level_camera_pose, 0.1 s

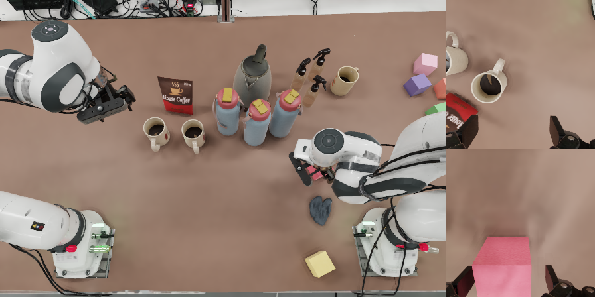R 335 993 312, 23 97 11, -43 0 90, 86. L -353 773 418, -1 100 1, -92 0 -40, 85. Camera 1036, -2 93 36, 100 2 0
R584748328523597511457500590086 L412693355499600501408500460085

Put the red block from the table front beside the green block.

R584751327523597511458500591086 L412693355499600501408500460086
